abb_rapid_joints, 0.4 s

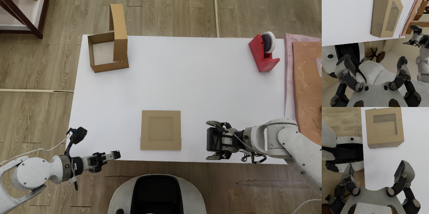R joints -28 -10 17 -116 -30 -46 27, 321 -182 140, 6 71 -70, 100 -9 0, 119. L joints 54 -3 -25 -132 -46 12 -22, 259 155 132, 21 -71 -67, 20 -64 74, 120. Camera 231 -21 881, 28 0 -96, 0 -100 0
T_ROB_R: MoveAbsJ [-28.4,-9.8,16.9,-116.3,-29.8,-45.5,26.6], vmax, fine, tool0;
T_ROB_R: g_MoveTo 119.2;
T_ROB_L: MoveAbsJ [54.5,-2.8,-25.0,-131.6,-45.7,11.6,-21.8], vmax, fine, tool0;
T_ROB_L: g_MoveTo 119.6;

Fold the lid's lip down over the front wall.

T_ROB_R: g_MoveTo 119.9;
T_ROB_L: MoveAbsJ [53.1,-1.8,-26.2,-130.0,-45.6,9.9,-26.7], vmax, fine, tool0;
T_ROB_L: g_MoveTo 120.2;
